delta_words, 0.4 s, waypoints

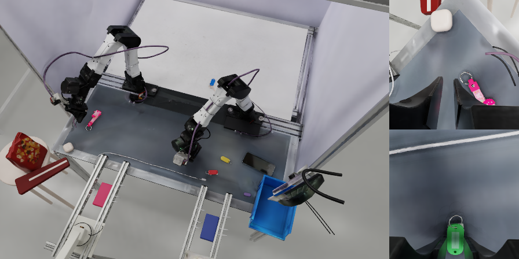R -28 1329 533, -10 97 -21, -89 1 46, 21. L -589 1229 674, -49 68 -54, -49 30 82, 15. Camera 1351, -1 89 45, 100 1 0

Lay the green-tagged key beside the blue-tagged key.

R left 3 up 28 near 3 tipnear 1 tipleft 1 close 21 L right 0 open 1
